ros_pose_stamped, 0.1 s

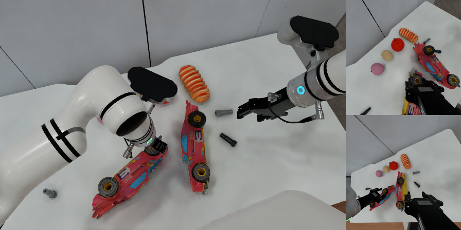R 332 -195 212, 24 29 -93, -23 -91 -34, 49. L 364 34 120, 18 -12 -98, -70 -71 -4, 47. Camera 122 48 748, 43 -12 -89, -28 -96 0
right_pose: {position: {x: 0.3321, y: -0.1950, z: 0.2124}, orientation: {x: -0.973, y: 0.134, z: -0.099, w: 0.161}}
right_gripper: {position: 0.0489}
left_pose: {position: {x: 0.3645, y: 0.0343, z: 0.1199}, orientation: {x: 0.919, y: -0.379, z: 0.106, w: 0.022}}
left_gripper: {position: 0.0474}

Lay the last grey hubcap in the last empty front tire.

right_pose: {position: {x: 0.3403, y: -0.1972, z: 0.1994}, orientation: {x: -0.982, y: 0.069, z: -0.105, w: 0.140}}
right_gripper: {position: 0.0330}
left_pose: {position: {x: 0.3638, y: 0.0410, z: 0.1386}, orientation: {x: 0.937, y: -0.333, z: 0.103, w: 0.019}}
left_gripper: {position: 0.0485}
